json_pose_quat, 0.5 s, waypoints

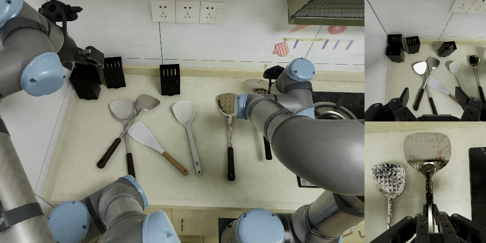R 474 -346 78, 20 10 -98, 3 -100 -9, 17. L 384 231 398, 40 -16 -90, -6 -99 15, 88. Camera -157 -55 994, 53 2 -85, 4 -100 0
{"right": {"position": [0.474, -0.346, 0.078], "rotation": [0.047, -0.994, -0.012, -0.100], "gripper": 0.017}, "left": {"position": [0.384, 0.231, 0.398], "rotation": [0.079, 0.975, -0.015, 0.205], "gripper": 0.088}}

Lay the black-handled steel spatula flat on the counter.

{"right": {"position": [0.439, -0.227, 0.188], "rotation": [0.338, -0.910, 0.148, -0.191], "gripper": 0.000}, "left": {"position": [0.391, 0.051, 0.358], "rotation": [0.309, 0.945, -0.075, 0.079], "gripper": 0.048}}
